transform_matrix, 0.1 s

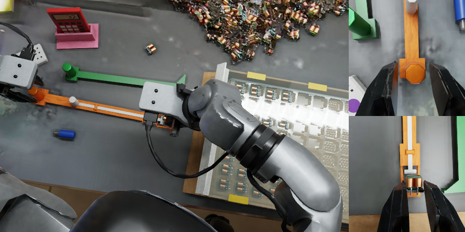R 237 100 46, -12 41 -91, 96 28 0, 18. L 158 357 38, 12 -48 -87, -97 -26 1, 32. Camera 100 17 724, 20 11 -97, 47 -88 0
right matrix: -0.258 0.959 -0.120 0.237 0.869 0.285 0.405 0.100 0.422 0.000 -0.906 0.046; gripper: 0.018
left matrix: 0.232 -0.966 0.116 0.158 -0.838 -0.259 -0.480 0.357 0.494 0.014 -0.869 0.038; gripper: 0.032

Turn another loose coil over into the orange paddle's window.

right matrix: -0.257 0.957 -0.133 0.235 0.871 0.289 0.398 0.100 0.419 -0.013 -0.908 0.039; gripper: 0.005
left matrix: 0.244 -0.963 0.118 0.158 -0.847 -0.270 -0.457 0.362 0.472 0.012 -0.881 0.036
